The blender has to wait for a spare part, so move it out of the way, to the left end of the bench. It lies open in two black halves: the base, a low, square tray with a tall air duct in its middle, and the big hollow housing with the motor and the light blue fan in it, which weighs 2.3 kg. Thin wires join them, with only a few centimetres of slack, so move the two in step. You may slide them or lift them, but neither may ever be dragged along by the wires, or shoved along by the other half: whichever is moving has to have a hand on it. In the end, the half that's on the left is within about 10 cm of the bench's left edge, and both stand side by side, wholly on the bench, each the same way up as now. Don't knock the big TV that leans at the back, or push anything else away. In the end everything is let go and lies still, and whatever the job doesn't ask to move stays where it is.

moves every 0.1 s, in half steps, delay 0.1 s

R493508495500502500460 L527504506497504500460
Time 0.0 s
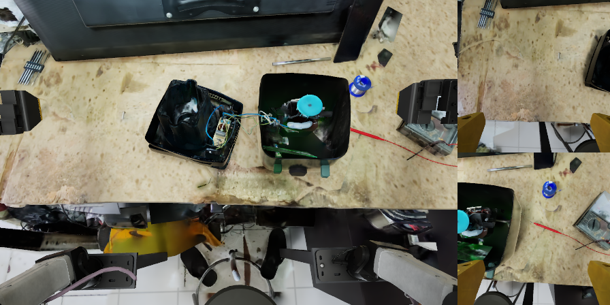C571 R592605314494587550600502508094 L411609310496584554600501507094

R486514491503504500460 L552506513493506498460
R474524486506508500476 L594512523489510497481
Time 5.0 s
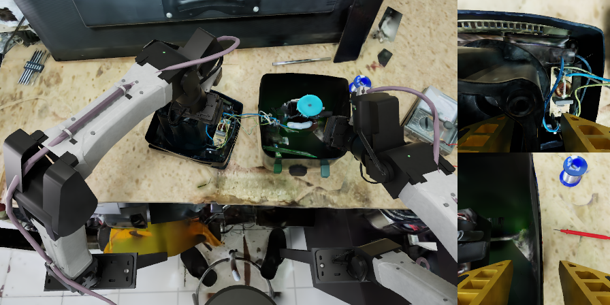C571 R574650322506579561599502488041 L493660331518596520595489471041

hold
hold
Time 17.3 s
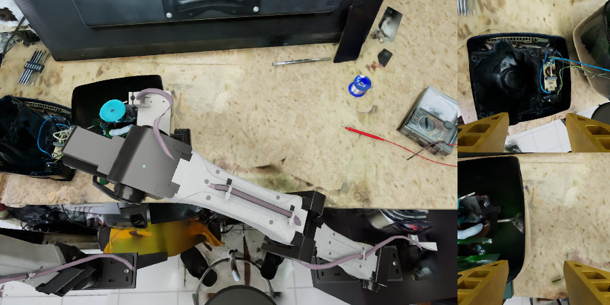C571 R475630306495579561600501508049 L383632315523590536596484478050

hold
hold
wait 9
done
